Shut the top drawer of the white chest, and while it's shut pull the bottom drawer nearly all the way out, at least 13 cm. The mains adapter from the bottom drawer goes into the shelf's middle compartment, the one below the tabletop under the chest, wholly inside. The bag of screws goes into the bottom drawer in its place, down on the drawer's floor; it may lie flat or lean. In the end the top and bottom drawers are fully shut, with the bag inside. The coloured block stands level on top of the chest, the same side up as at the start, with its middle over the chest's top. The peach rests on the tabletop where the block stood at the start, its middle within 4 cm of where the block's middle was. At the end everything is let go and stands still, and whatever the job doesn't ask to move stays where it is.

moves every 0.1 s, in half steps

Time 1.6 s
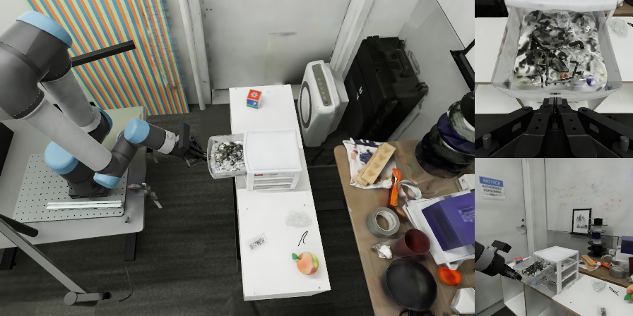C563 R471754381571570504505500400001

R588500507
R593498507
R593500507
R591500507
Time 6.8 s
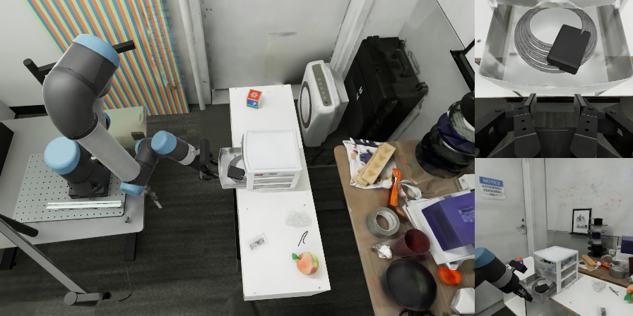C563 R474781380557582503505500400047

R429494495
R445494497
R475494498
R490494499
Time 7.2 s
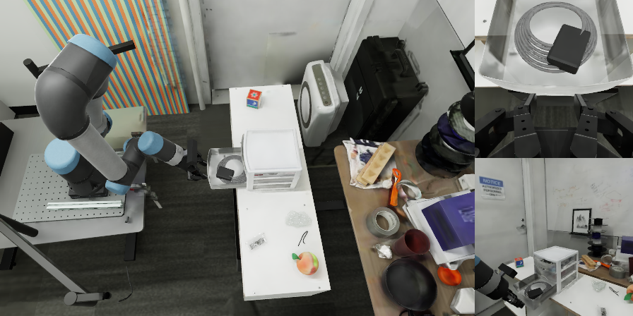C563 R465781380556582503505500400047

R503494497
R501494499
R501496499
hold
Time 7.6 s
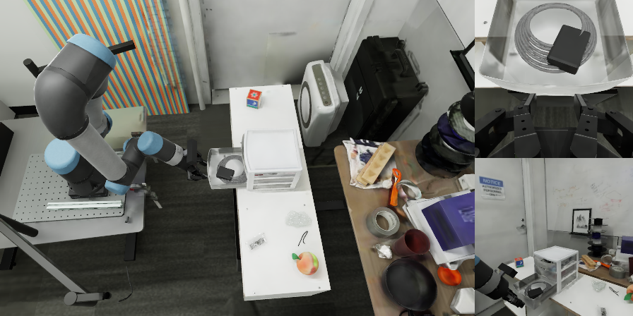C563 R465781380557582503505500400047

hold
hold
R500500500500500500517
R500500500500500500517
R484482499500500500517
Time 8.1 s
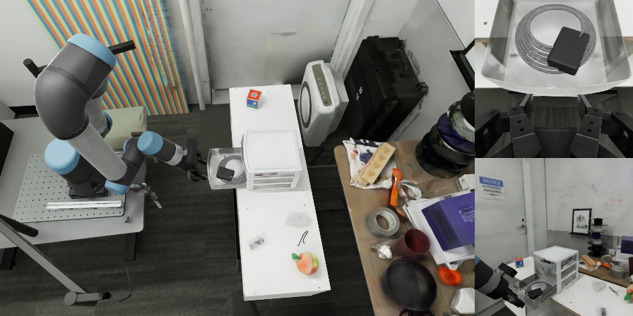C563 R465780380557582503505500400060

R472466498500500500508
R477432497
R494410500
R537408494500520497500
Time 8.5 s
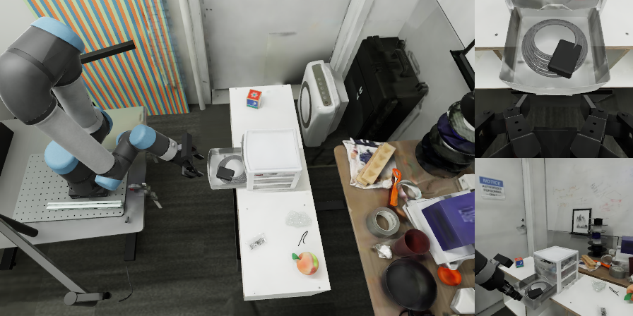C563 R463768379558582502504499400064

R569428486500540492500
R602472482500556489500
R607504481498558487500
R583542492498540493500
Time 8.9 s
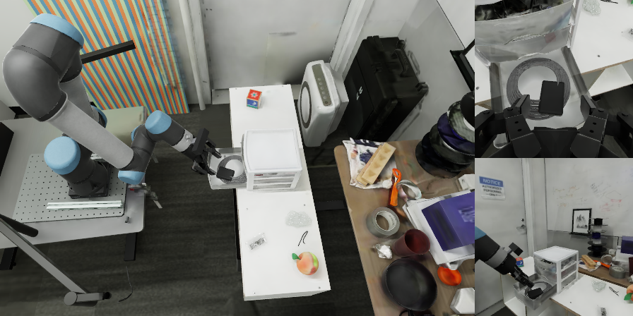C563 R480762376561577482473500404064

R555556498500520497500
R520544503
R509524503
R497508503
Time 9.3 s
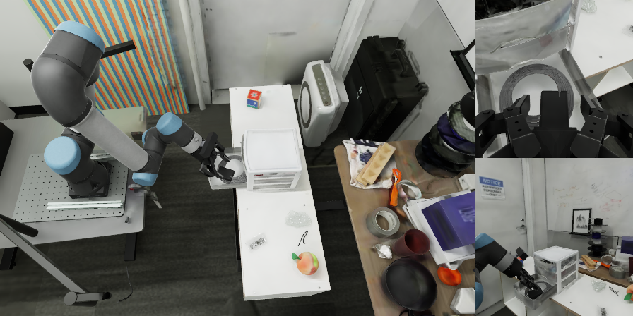C563 R485767375561576479468500405064

R499508504
R497506503
R497506503
R499506501
R499504501
hold
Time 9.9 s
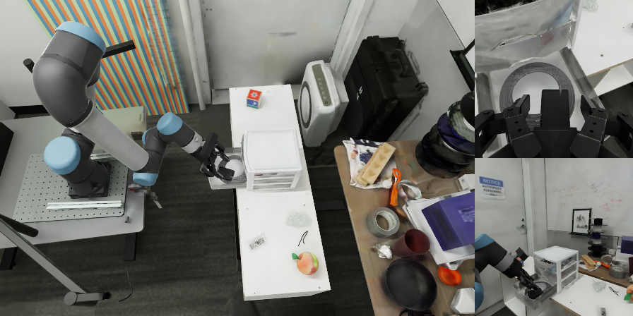C563 R484768376561577479468500405064

hold
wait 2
R506518497
R513538496
R515550496
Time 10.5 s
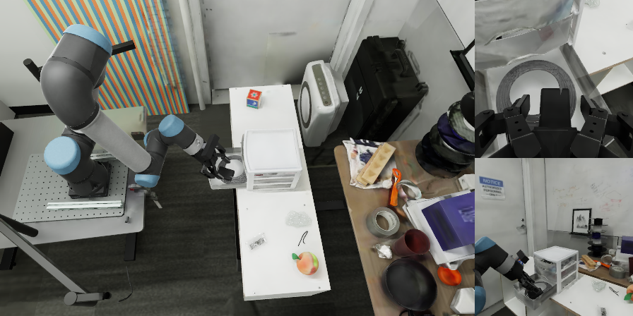C563 R485772376561577479468500405064

R515548496500502500500
R510534496
R506524497
R501510499
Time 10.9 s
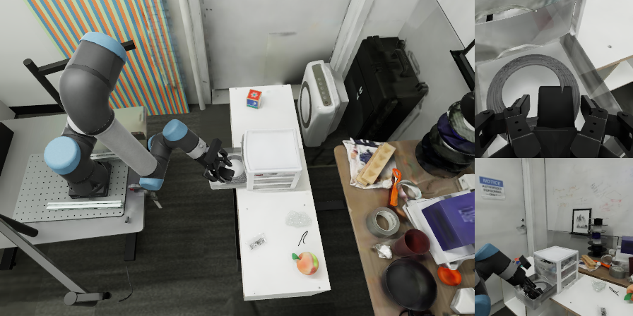C563 R487778375560577479467500406064

R501506499
R501500499500500500460
R501498499500500500460
R501496499500500500460
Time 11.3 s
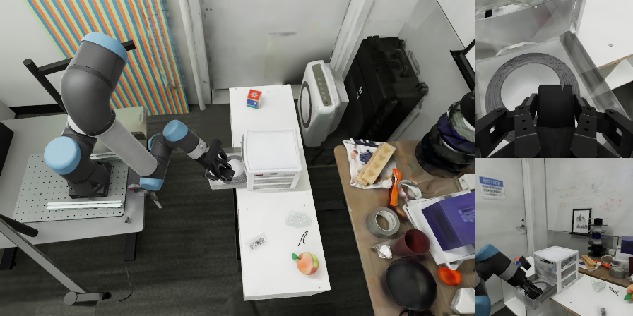C563 R487779375560577479467500406044

R503494497500500500460
R501496499500500500460
R501496499500500500460
R501496499500500497460
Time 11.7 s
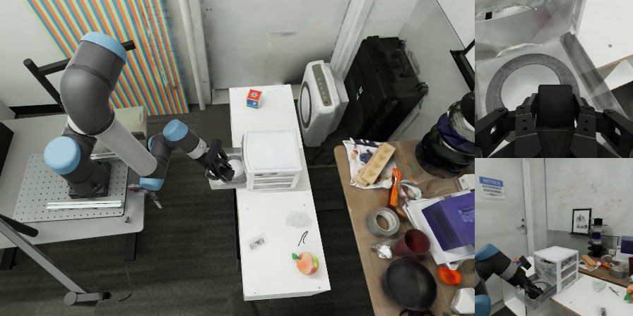C563 R487778375560577479467500406043

hold
hold
hold
hold
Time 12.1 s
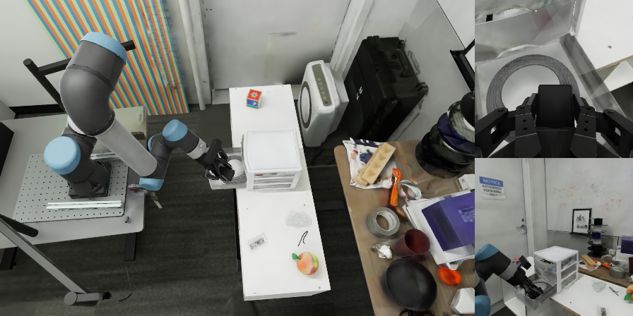C563 R487778375561577479467500406043

hold
R499468499
R496434499
R479398505500508500490
R463390512500516500490
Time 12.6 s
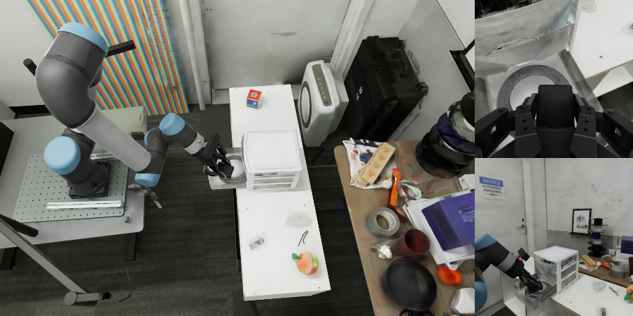C563 R485766375560577477465500406043

R425418531497536497490
R400454545497550494490
R375490551497558494490
R375498546497556494490
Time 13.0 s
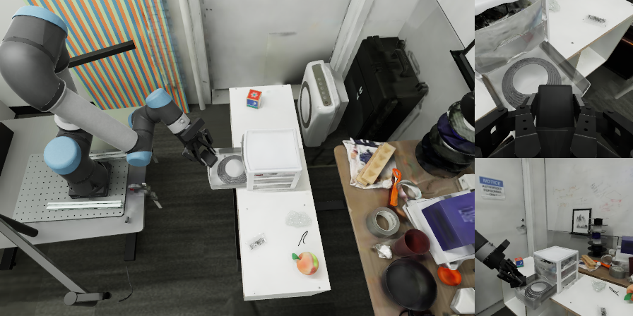C563 R467758382552575459439500421043

R380526546497554497490
R390548550497554497490
R424584549500550500490
R453606549500546500490
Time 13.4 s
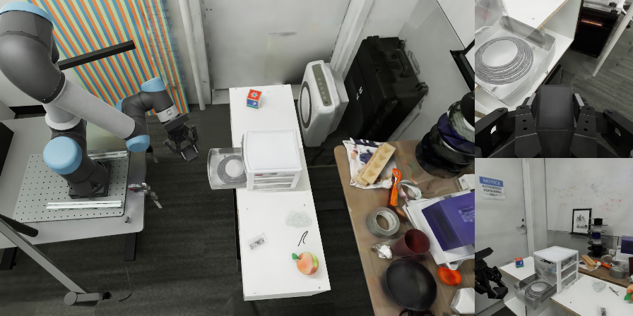C563 R450768391537574443416500445043

R492624543503538503490
R508626541503532503490
R527628532504526501490
R533628529504522501490
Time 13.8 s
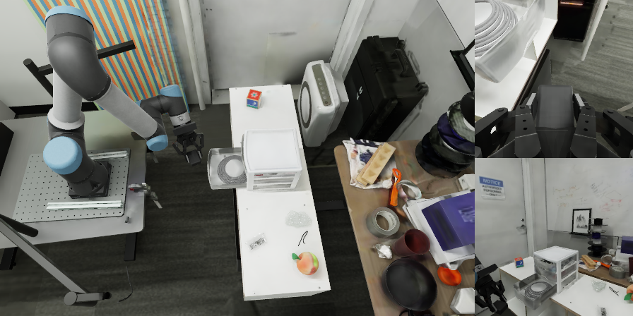C563 R452790397524575439407500463043

R543626522504516501490
R547624518506512503490
R552622509504506501490
R557622502
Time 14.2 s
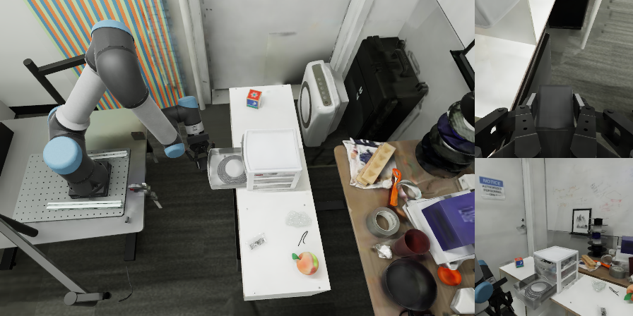C563 R461812400519577440405500470043

R559620488500492500490
R560618478499484501490
R566610461497470500490
R571604452497460500490
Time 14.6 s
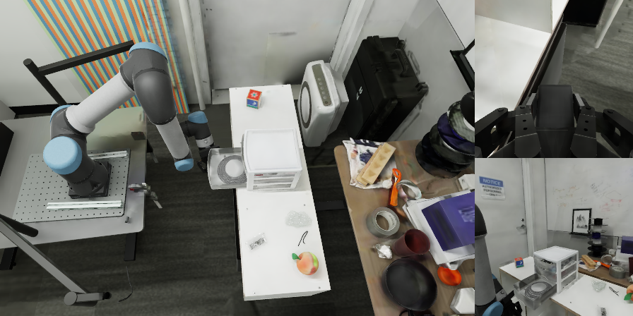C563 R473832395527577442409500458043

R576590442494444497490
R576578442494436497490
R578562448491432494490
R581552454493434493490
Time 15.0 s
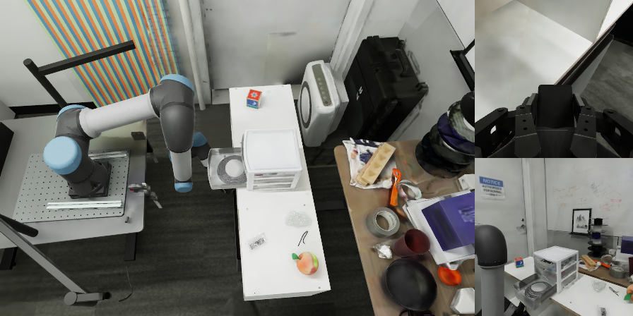C563 R487845386549574454432500427043

R584540462493434490490
R586536463494432492490
R579526471496440496490
R570520474499448501490
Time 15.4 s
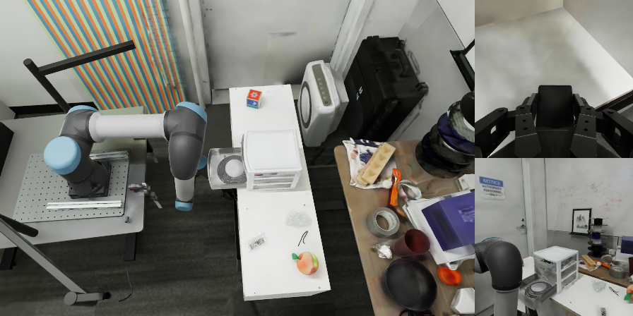C563 R502851379567570476466500406043

R558512481501460504490
R551512482503464506490
R535510490502478507490
R524512493502488507490
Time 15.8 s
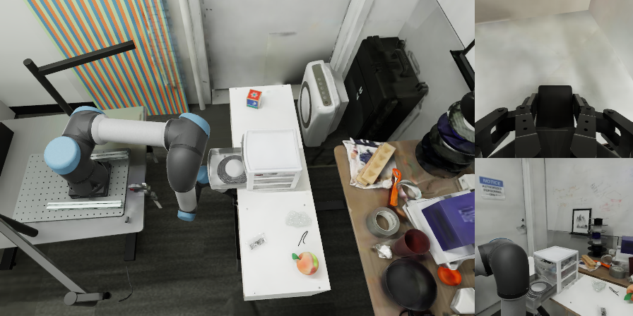C563 R510853377568573490485500401043

R510508498
R506506500
R501502501500500500523
R500500500500500500523
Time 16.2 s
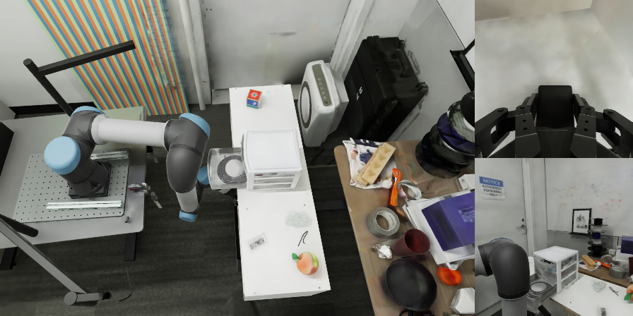C563 R512854376567574491486500401047

R499500501500500500523
R499500501500500500515
hold
hold
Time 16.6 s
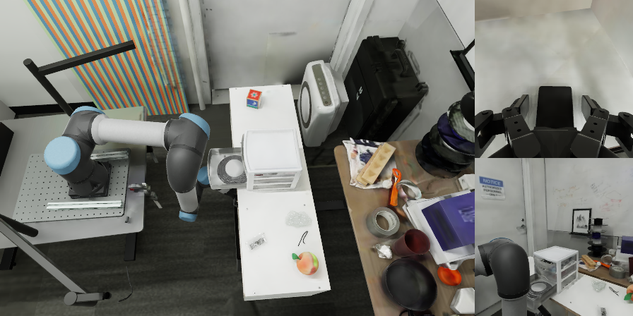C563 R512854376567574491486500401066

hold
R476490505499508496500
R452478509497514489500
R430472515497526486500
R427474518497532489500
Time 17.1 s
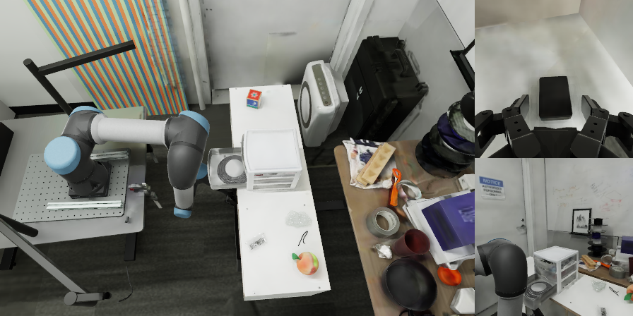C563 R504850378570569482475500403066

R421484529503552500500
R419490538504564507500
R416488546509576514500
R414484551512574517500
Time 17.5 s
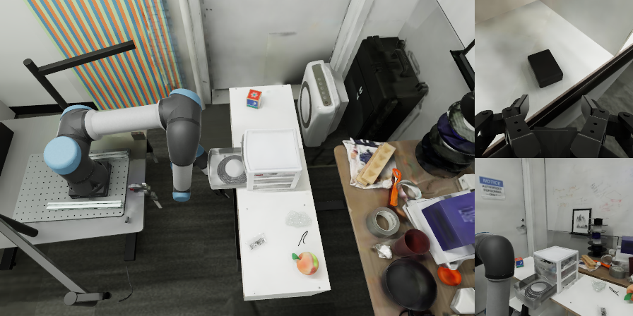C563 R489848385554573459439500421066

R412472556519574518500
R410464564523572519500
R409446571527568518500
R411436575529564517500
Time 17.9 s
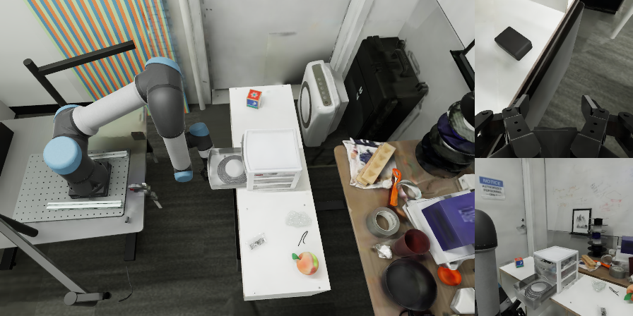C563 R472841396524585453411500455066

R418416570521550510500
R425406566513538504500
R433390546506520500500
R437384531504512501500
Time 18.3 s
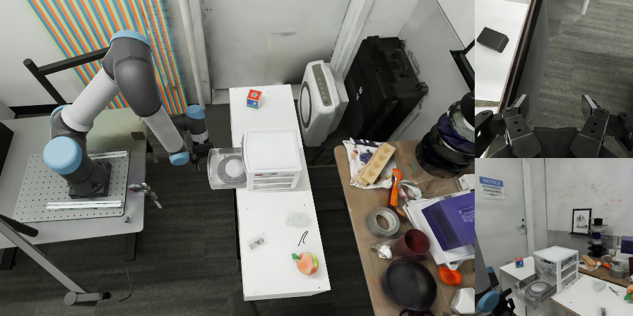C563 R458824406511589456403500476066

R445374502504498501500
R450374488503490500500
R463374467503480500500
R470376457503476500500
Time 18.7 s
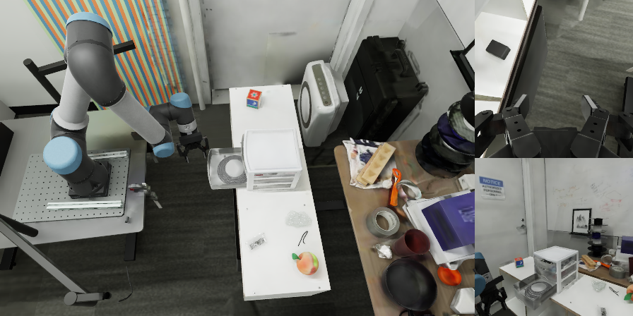C563 R450801403513590458405500469066

R481380439504470501500
R485384432504468501500
R499390421504464504500
R507394415504462504500
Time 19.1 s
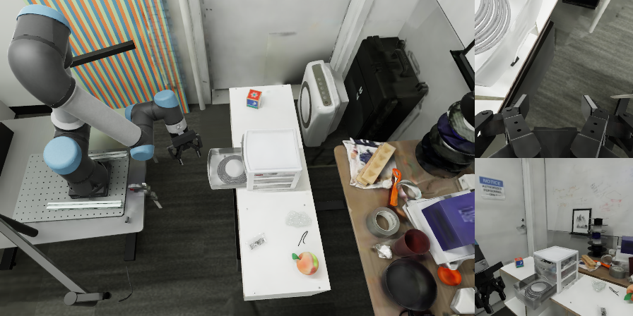C563 R448780391520591464414500450066

R523406405504460504500
R531414399507460504500
R545430393507460504500
R554440393507460507500
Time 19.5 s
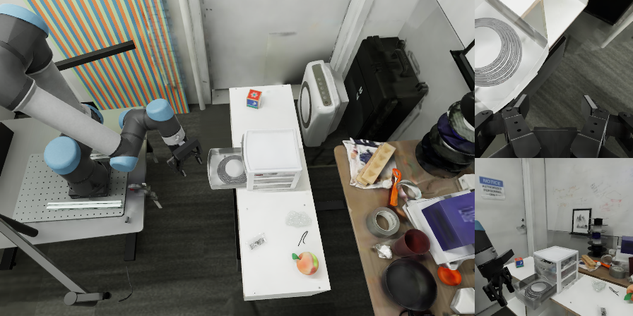C563 R455765373526593474429500430066

R571458393506462506500
R579466396504464507500
R590480398503462506500
R595486400503458506500
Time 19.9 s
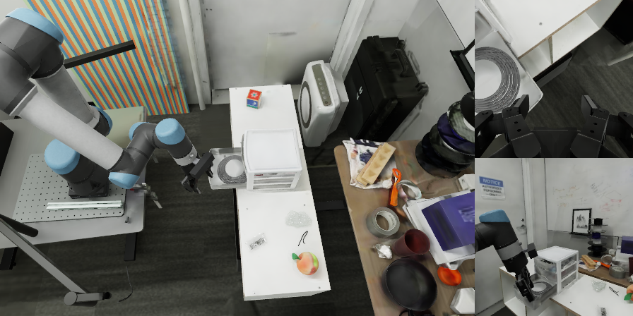C563 R469760354527595482448499415066

R600496400503446506500
R602500398503438506500
R603502399502432507500
R603504399500432506500
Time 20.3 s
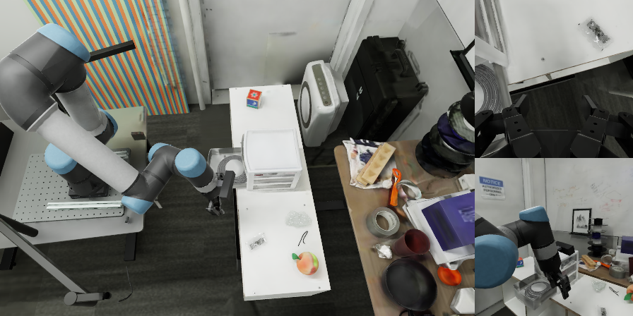C563 R488759336528596494484499401066

R603506399500432506500
R602510398500432506500
R596528401502434507500
R592544405500434506500
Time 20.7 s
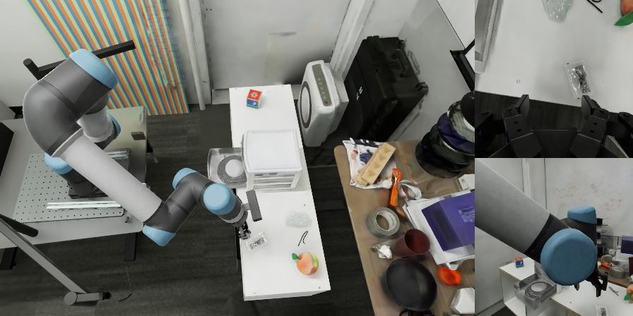C563 R506761318525597506526499404066

R570554425501448504500
R552552444500460503500
R521534473501482501500
R510516487501492501500
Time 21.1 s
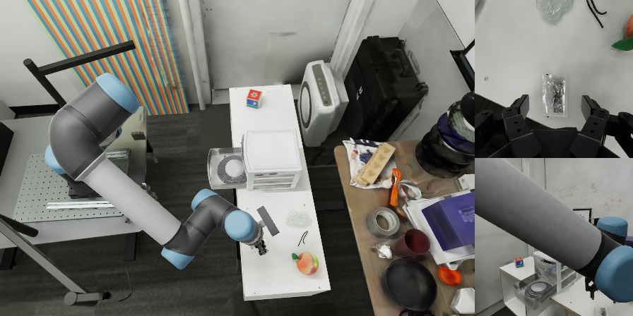C563 R515769310521597511547500412066

hold
hold
hold
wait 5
R500522503
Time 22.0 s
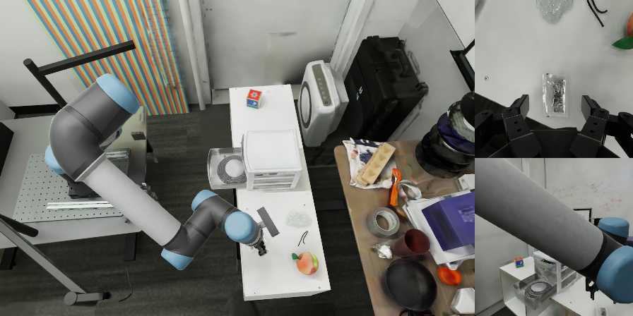C563 R514769309521597512547500412066

R501544504
R501558504
R503556506
R502542507
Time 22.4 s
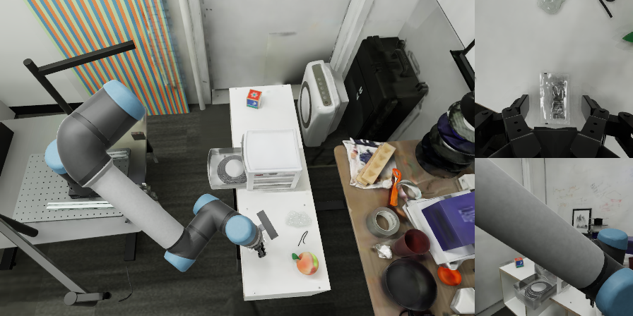C563 R515778309521597512547500412066

R502532507
R500520506
R500518506
R500512506500500500494
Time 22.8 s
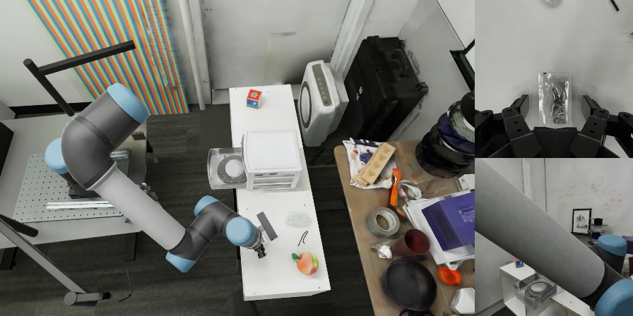C563 R515782310521597512547500412065

R500508506500500500494
R500504506500500500490
R500502506500500500494
R501502504500500500488
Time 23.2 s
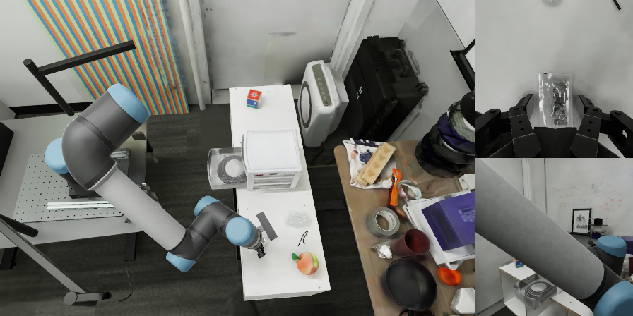C563 R515783310521597512547500412054

R501502504500500500493
R501500501500500500460
R501500501500500500460
R501500501500500500460
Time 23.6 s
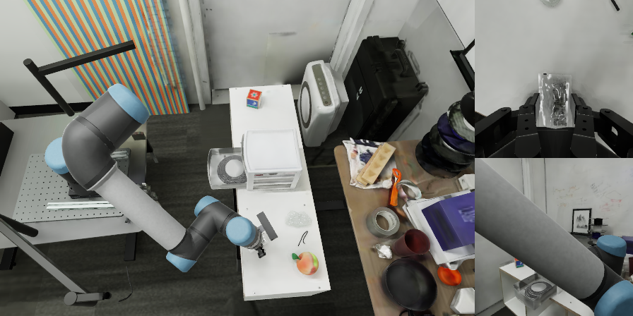C563 R515782310521597511547500412038

R500498500500500500462
R501496499500500500463
R497496497500500500463
hold
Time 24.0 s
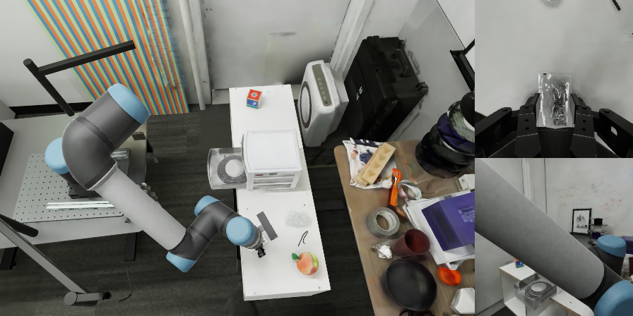C563 R515782310521597511547500412037

R500496497
R500496497
R500496497
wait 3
R493464504
R486432509
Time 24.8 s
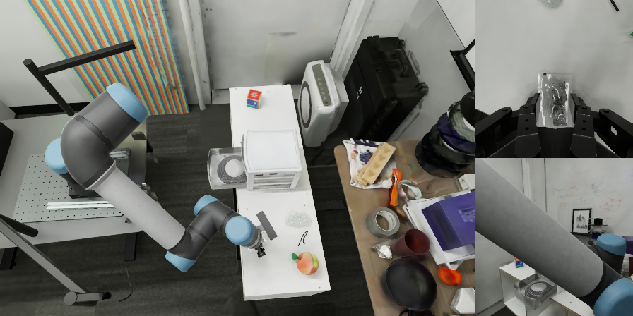C563 R514779310521597511547500412037

R462406539500510497490
R446410564501520496490
R428436597501532493490
R427458610503536491490
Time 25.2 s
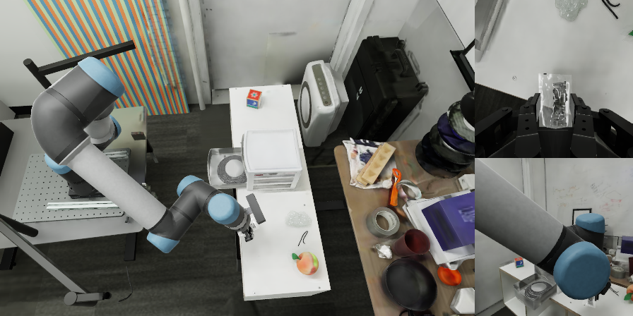C563 R504765322525596509534500406036

R421478621503540491490
R423478620503540491490
R433482627501536490490
R440486631501530493490
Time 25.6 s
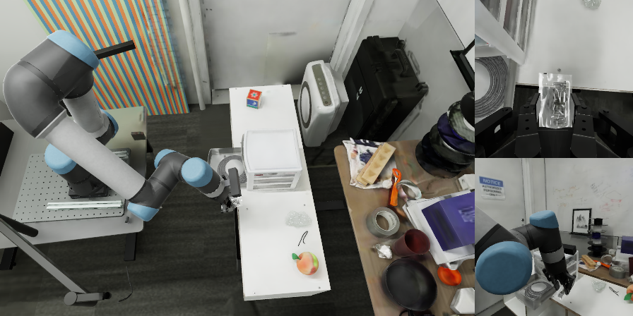C563 R491762344532595504511500401036

R460494639501518496490
R471500642500510497490
R484508643
R488512642
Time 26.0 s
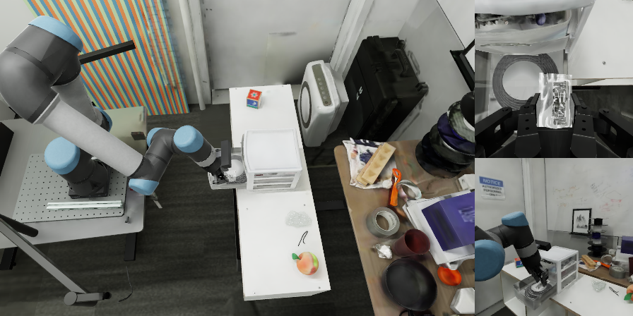C563 R486762369534594502504500400036

R503538600
R516564561
R522580521
R521574512
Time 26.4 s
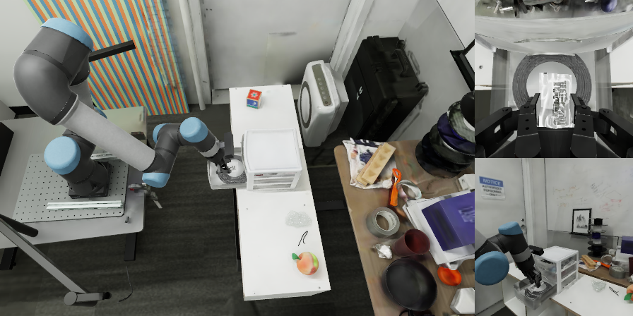C563 R488772380535594502504500400036

R516554504
R511536503
R503522503
R503518503
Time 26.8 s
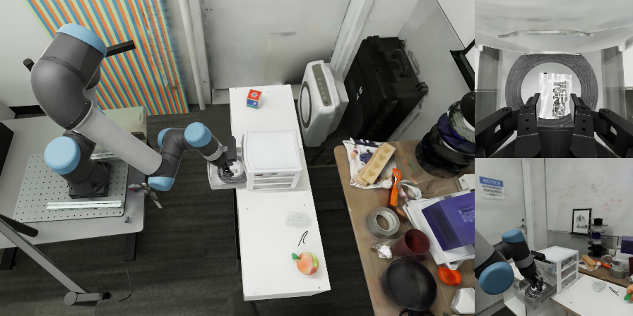C563 R490778380535594502504500400036

R500514503
R500510503
R499506501499500501530
R499504501499500501530
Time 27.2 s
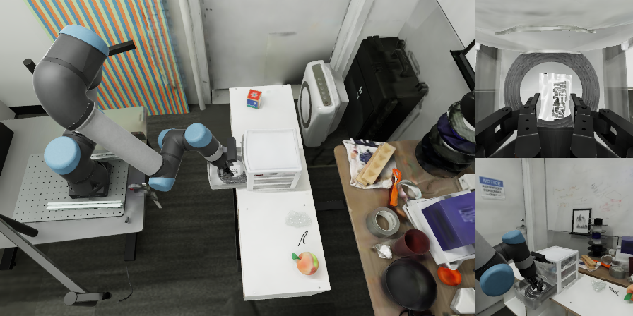C563 R490779380534594501504500400041

R499502501500500503530
R500502503501500501521
R500502503500500500509
hold
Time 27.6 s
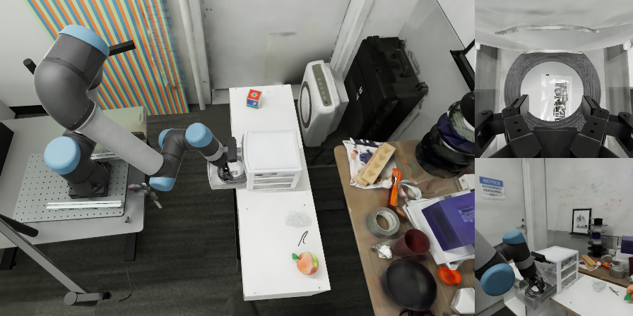C563 R490779380534594501504500400066

hold
hold
hold
hold
R490466499
